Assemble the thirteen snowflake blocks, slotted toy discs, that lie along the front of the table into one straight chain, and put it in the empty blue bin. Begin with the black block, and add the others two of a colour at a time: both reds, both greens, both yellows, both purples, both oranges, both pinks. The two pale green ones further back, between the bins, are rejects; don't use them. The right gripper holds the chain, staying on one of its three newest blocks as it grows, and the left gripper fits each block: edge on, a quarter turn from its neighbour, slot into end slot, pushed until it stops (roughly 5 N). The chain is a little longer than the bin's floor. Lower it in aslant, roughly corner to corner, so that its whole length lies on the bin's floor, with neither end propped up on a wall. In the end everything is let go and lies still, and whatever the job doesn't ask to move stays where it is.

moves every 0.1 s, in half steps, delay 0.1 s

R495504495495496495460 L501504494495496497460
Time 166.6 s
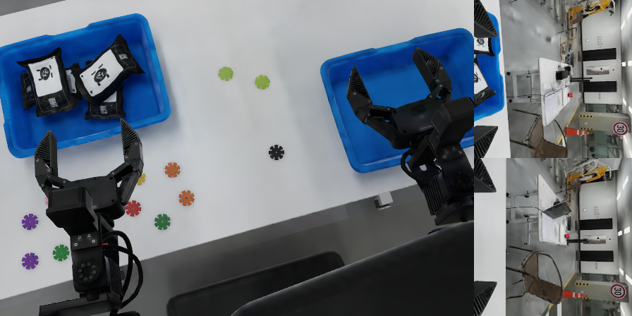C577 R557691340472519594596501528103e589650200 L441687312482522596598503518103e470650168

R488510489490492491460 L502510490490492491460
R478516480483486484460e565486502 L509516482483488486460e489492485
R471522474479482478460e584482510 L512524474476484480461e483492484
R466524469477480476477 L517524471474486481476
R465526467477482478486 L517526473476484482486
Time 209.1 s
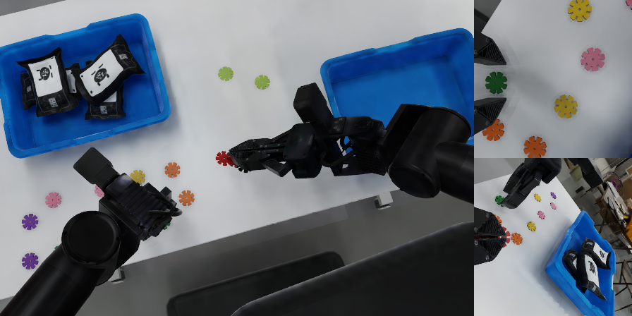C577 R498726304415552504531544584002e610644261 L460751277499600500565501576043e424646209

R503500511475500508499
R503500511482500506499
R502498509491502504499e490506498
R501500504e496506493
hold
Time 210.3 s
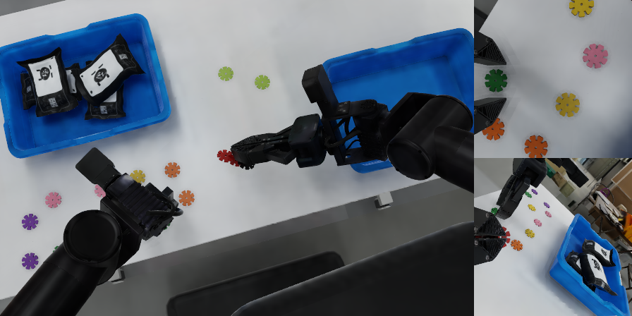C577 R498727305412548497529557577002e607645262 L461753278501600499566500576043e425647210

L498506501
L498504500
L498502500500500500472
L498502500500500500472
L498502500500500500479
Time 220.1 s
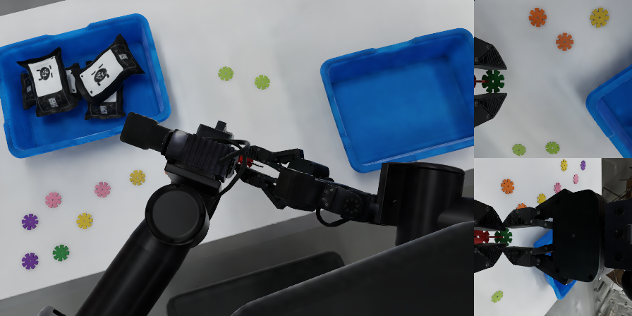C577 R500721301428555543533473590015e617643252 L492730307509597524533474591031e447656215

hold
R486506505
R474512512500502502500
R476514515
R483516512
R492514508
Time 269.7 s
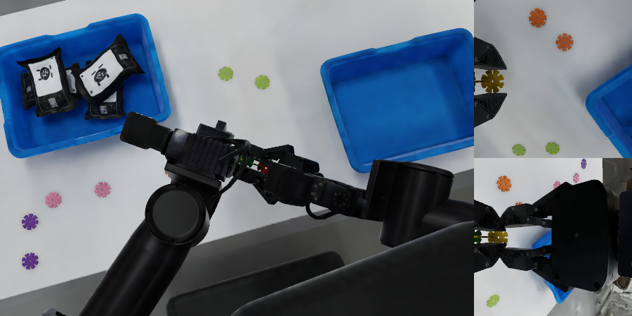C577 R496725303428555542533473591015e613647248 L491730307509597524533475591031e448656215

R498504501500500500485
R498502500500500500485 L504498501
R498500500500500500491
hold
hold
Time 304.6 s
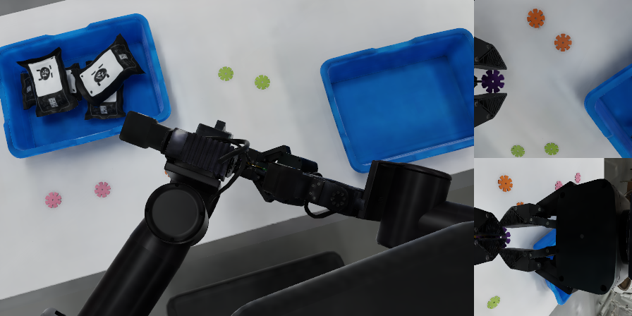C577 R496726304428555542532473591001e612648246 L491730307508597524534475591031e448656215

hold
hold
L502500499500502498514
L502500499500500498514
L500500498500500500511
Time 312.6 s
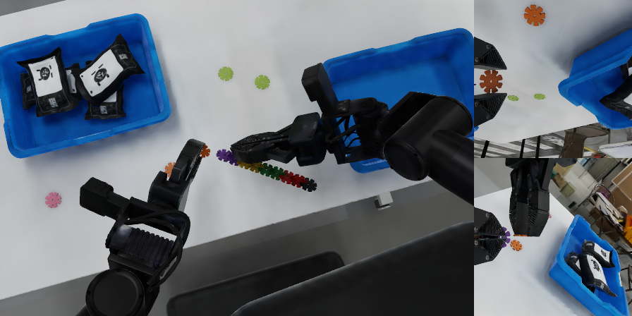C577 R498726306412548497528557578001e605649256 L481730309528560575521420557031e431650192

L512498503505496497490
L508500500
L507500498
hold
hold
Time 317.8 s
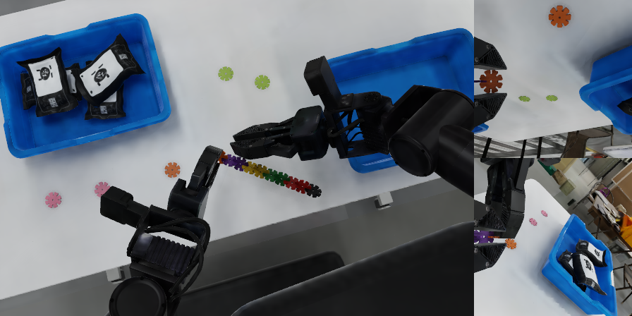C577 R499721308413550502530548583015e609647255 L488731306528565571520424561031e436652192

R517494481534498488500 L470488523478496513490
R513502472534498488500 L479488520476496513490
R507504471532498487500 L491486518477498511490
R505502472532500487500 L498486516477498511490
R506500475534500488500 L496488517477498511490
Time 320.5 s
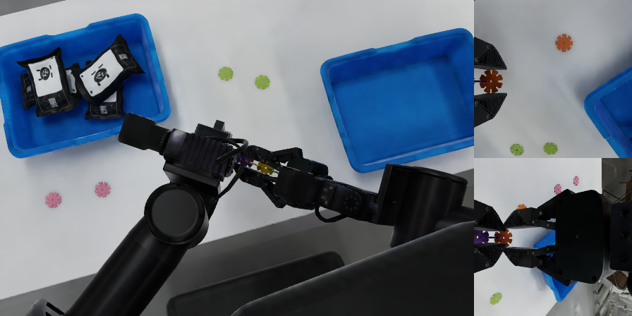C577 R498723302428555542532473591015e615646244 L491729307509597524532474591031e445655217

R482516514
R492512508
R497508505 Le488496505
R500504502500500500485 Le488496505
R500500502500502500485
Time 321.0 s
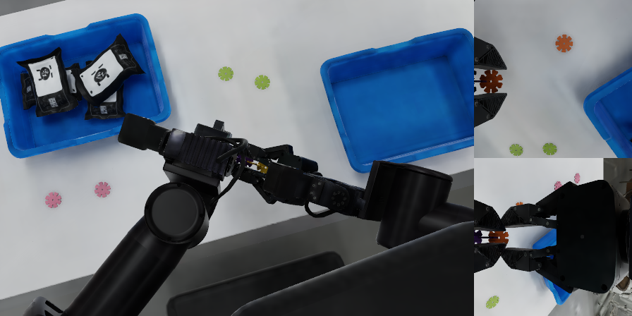C577 R496726304428555542532473591010e612648245 L491730307509597524532474591031e444655217

R498498501500500500491
hold
hold
hold
L500500500500500498514
L500500500500500498514
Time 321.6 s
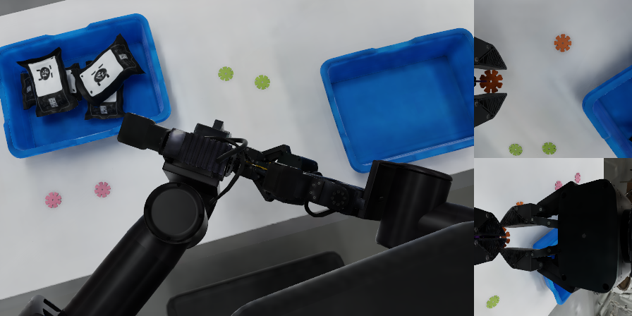C577 R496726304428555542532473591001e612648245 L491729307509597524532474591032e444654218

L500500500500500500511
L498500500500500502505
hold
hold
hold
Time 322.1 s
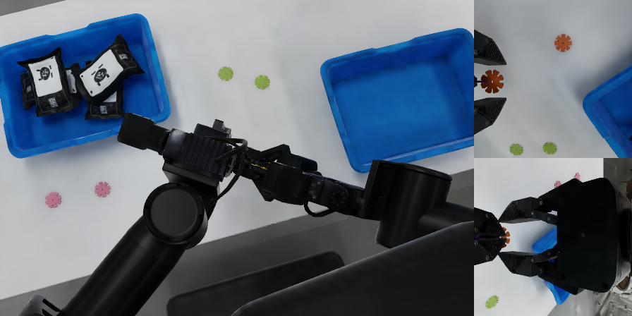C577 R496725304428555542532473591001e611648245 L491729307509597524532474591043e443654218

L484496500498496500500
L469490501496492501500
R500500500493502502499 L443500498489484503500
R502502500489502503499 L431512496485478503500
R503500505491500504499 L441514496487480503500
R505500505486500505499 L448526494487482503500
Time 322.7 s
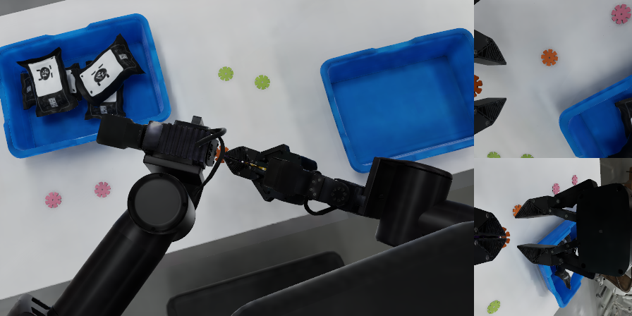C577 R495726303426556538532479592001e611648246 L479730306505599516520483597043e442654219

R506500508480502507499 L447538489487480503500
R507500512482502506499 L447540491487480503500
R507500512482502506499 L457546492487482503500e500494525
R508500510482500506499 L465546493487482503500e505494530
R508502510485502504499 L468540494489486503500
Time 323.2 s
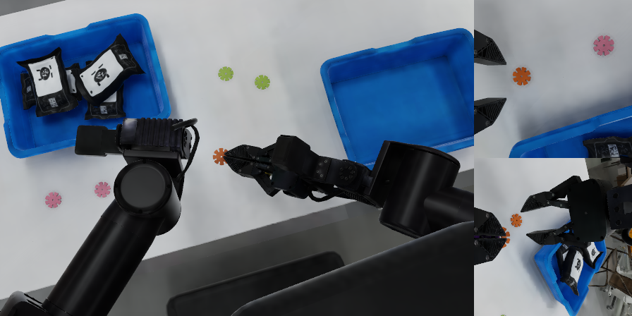C577 R496726303423557527533500594001e611648247 L467742303501600504502496600043e443653222

R508502510489502503499 L478532499491488502500
R506502508486500505499 L486528499496492501500
R504500509486502505499 L494524501
R503498511488502505499 L496520499
R502500507489500503499 L498516500e494494515
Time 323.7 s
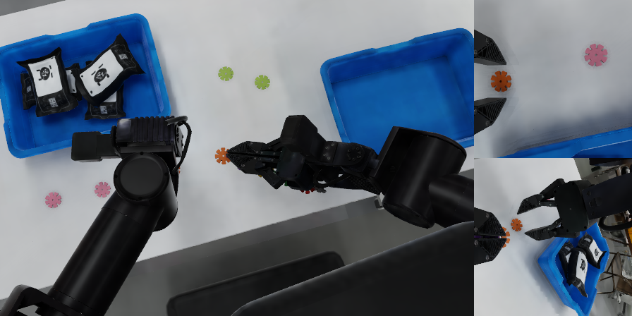C577 R497726303420557520533513594001e611648249 L464749303501600501497499600043e444653226

R504502509491502502499 L498514500498500500500e494492517
R502500509 L490508500
R505500505484502506499 L492504500
R505500505473500510499
R509502515471502509499
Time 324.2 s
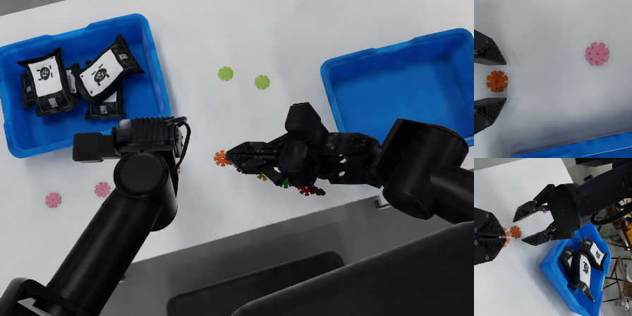C577 R497726303418555512532527591001e610648251 L464750303501600501497499600043e444652227

R507500514469502511499
R507502512469502511499
R508502516471502509499 Le490494508
R507502514478502507499 Le489492510
R505502514482502506499 L493498502
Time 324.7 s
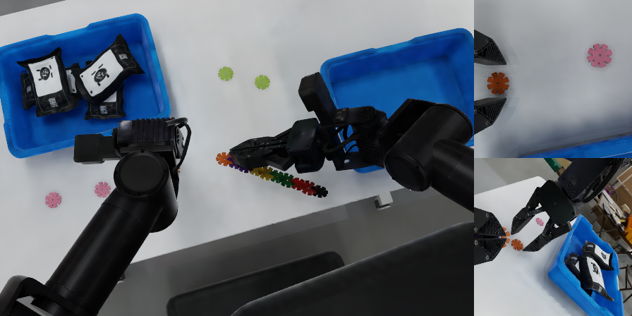C577 R498726304412548497528555579001e606649255 L464751303500600500498500600043e443652228

R502500507491502504499 L500498502
R502500509
R501500504
R501500504
R501500504
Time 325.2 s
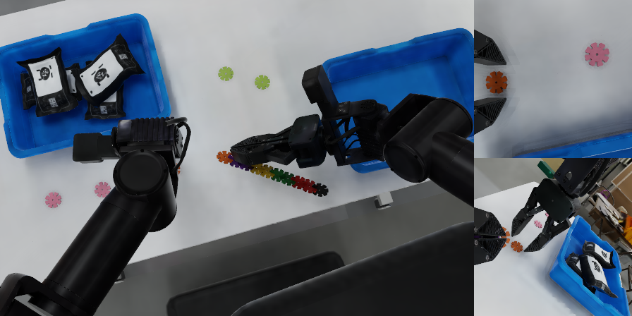C577 R498726305412547497527557577001e605649256 L464751303500600500498500600043e443651228

R501500504
hold
hold
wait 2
L500506502
L501514504
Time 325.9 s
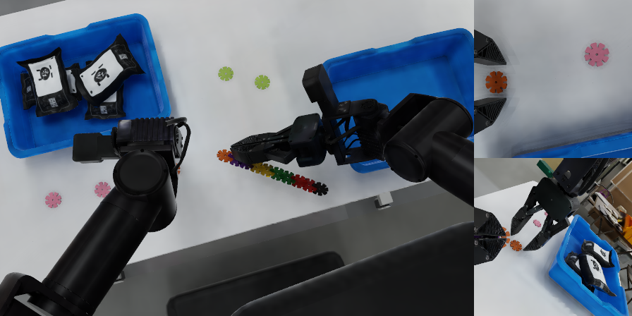C577 R498726305412547497528557577001e605649256 L463751303500600501497499600043e443651228

L501516502
L506512501
L504508499
L504504499
L504502499498502500472
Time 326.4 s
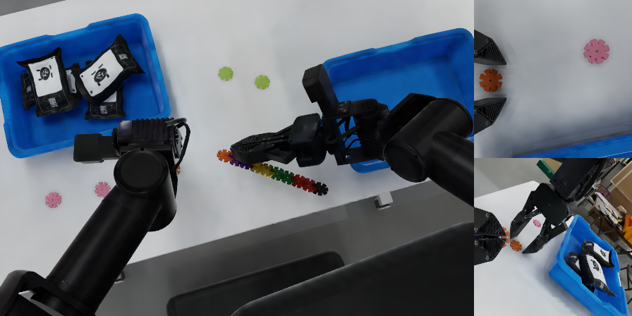C577 R498726305412547497528557577001e605649256 L463753303500600500498500600040e444651229

L504502499498502500472
L504502499500500500479
L502502499500500500486
L502502499500500500486
L502502499500500500486
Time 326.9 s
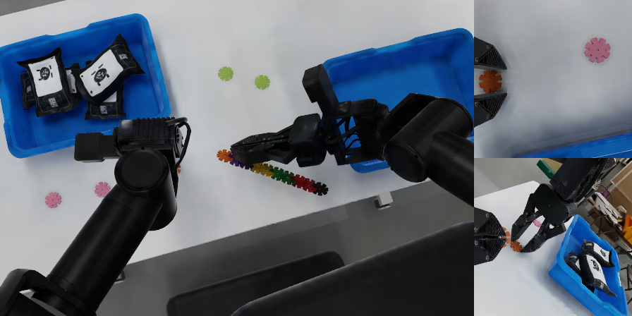C577 R498726305412547497528557577001e605649256 L464753304500600501498499600030e443651229

L502480499
L504460501
L504454507517506498490
L506458510532510495490
L505468497534512496490
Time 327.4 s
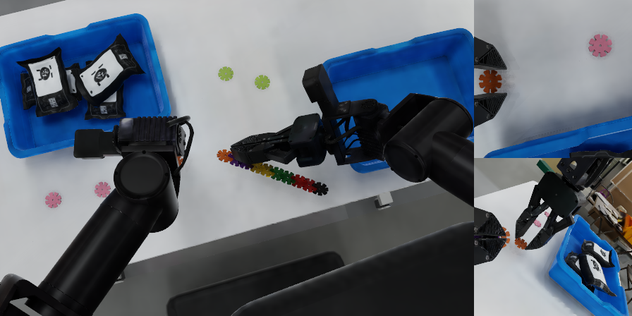C577 R498726305412547497528557577001e605649256 L466744306503599515503485599030e438651222

L507470498532512495490
L513470499532512494490
L512472501534512494490
L515476497534512496490
L517478498532512495490
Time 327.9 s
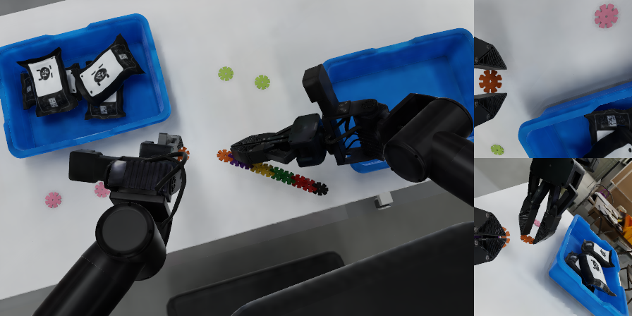C577 R498726305412547497528557577002e605649256 L470736308510590542511457589030e431650208

L521480499532512495490
L518482500534512496490
L521486497534512494490
L520490495532512495490
L510500492517506498490
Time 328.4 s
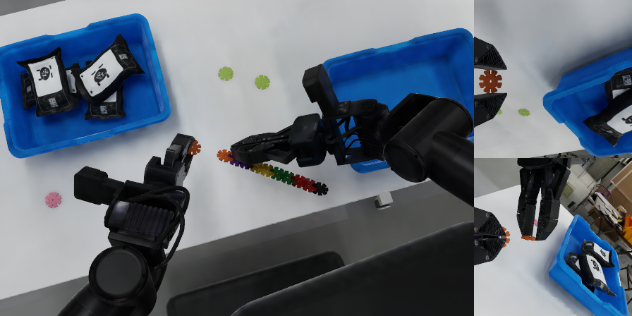C577 R498726305412547497528557577002e605649256 L477730311521571567517430569030e428649199

L508502492515506497490
L513494499521508497490
L510500494519508498490
L510502494511504498490
L510502494506502499490
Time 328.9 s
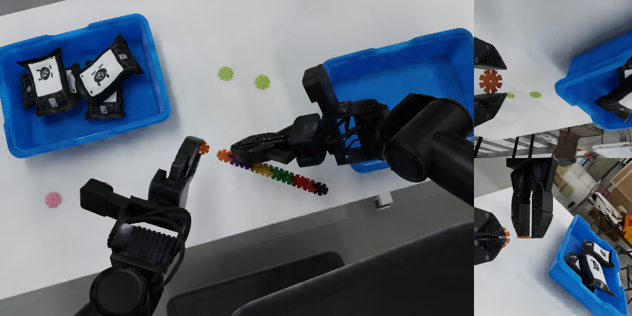C577 R498726305412547497528557577002e605649256 L480729310526560576518420557030e428648195

L514500495506502501490
L514500495504502501490
L509500498
hold
hold
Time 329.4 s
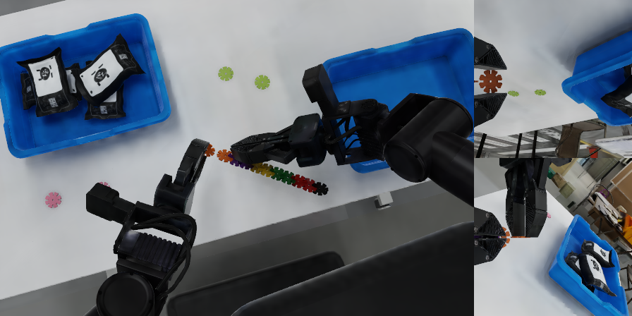C577 R498726305412547497528557577002e605649256 L483729309527558577519419555030e429649195

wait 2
L500500500500500498490
L502500499
L507502498
L511502497
L511500497
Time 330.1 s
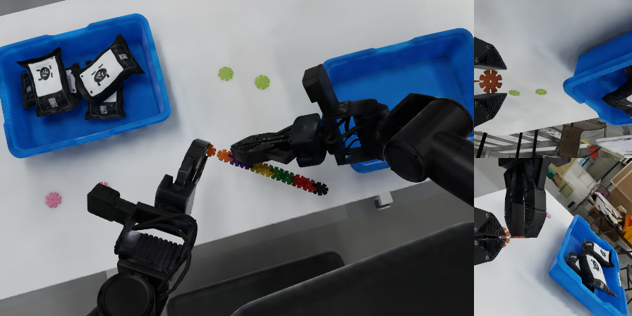C577 R498726305412547497528557577002e605649256 L484729309527557577518418554030e429649195

L509500496
L509500498
L511498497
L511500497
L509500496
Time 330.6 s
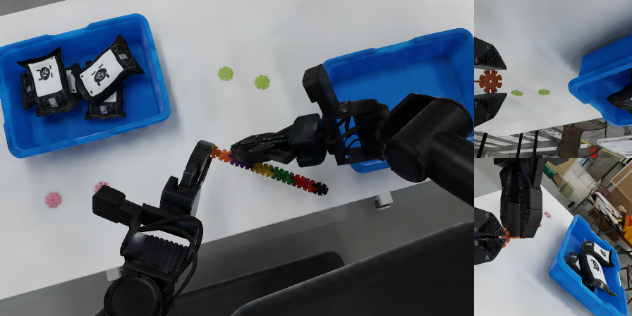C577 R498726305412547497528557577002e605649256 L485729308527558577518418555030e430650194

L512500495
L516500494
L515500496
L514500495
L511500497
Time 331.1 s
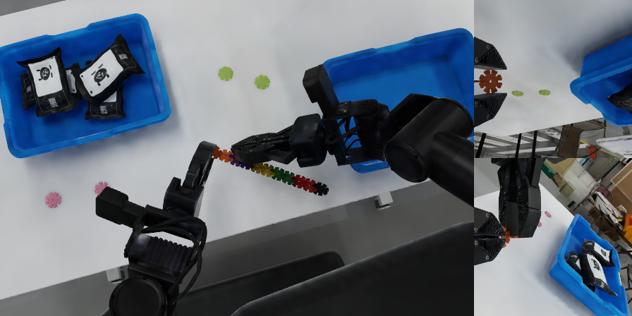C577 R498727305412547497528557577002e605649256 L486729308526558577518418555030e431650194

L511500497
L511500497
L511500497
L509500496
L507500498
L507500498
L505500497
R500500500500500500515 L500500500
R500500500500500500515 L495500503
R502488507500500500512 L493500502
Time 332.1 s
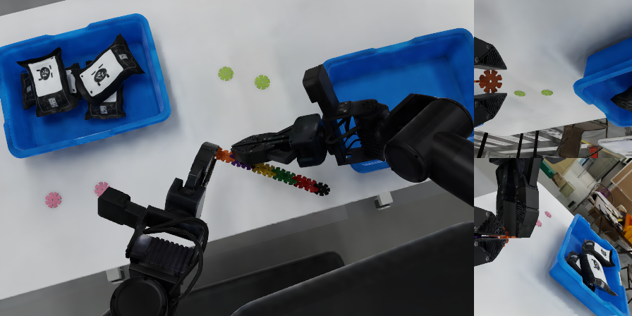C577 R498726305412547497528557577011e606648256 L488730307529558576518418555030e431650194

R506478516500500500505 L484498506
R514474518514500493500 L480498507492498506490
R518474513528500488500 L475498510481498510490
R517484490532498487500 L475490519477498511490
R515496479534498488500 L474488521477498511490
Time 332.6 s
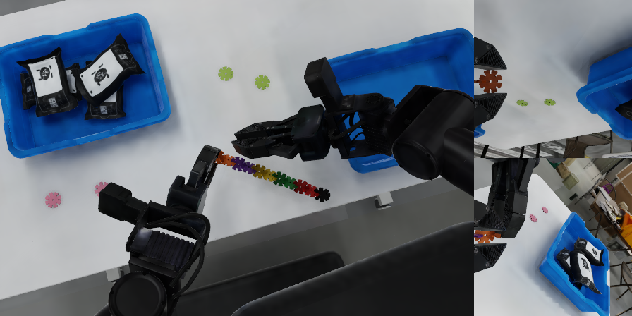C577 R500720308415553507531538587015e611646254 L487731306525571566523429567030e431650198

R511502472532498487500 L481486520477498511490
R507504471532500487500 L489486518476498513490
R507502473534500488500 L500486518477498511490
R507504471532498487500 L504486517477498509490
R507506473532498487500 L502486517477498511490
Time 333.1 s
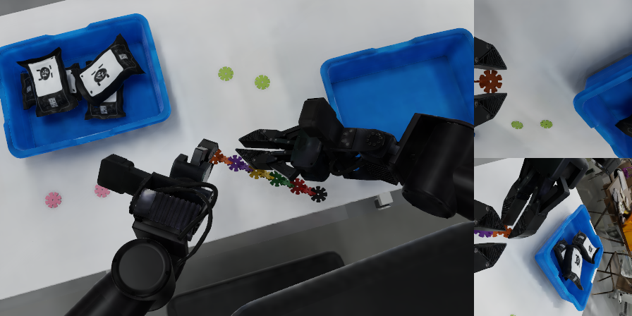C577 R502719304422557525534505594015e617644248 L487731306518587546529451582030e432651207

R504506476532500487500 L504488515477500511490
R499510479525500490500 L506488516482500508490
R496512485518498492500 L505490514486498507490e525508531
R494512492518500492500 L506494510486498507490e526508527
R494510492514500493500 L504496507488498505490
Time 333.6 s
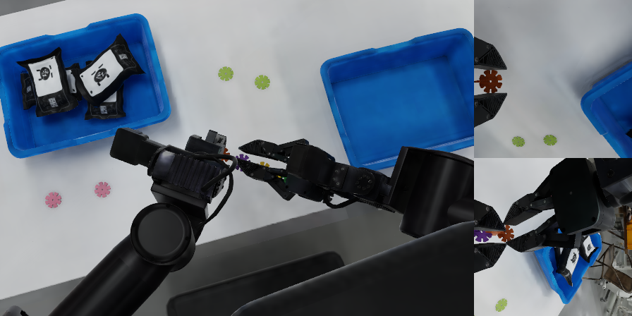C577 R501720302426556538534482592015e618644245 L491730306512595530532468589030e437652216

R495510488512500493500 L500494510491498504490
R498510493516500492500 L496496509490498506490
R498508491509500496500 L494496509495498505490
R500508492 L493496511
R505506497 L490498508
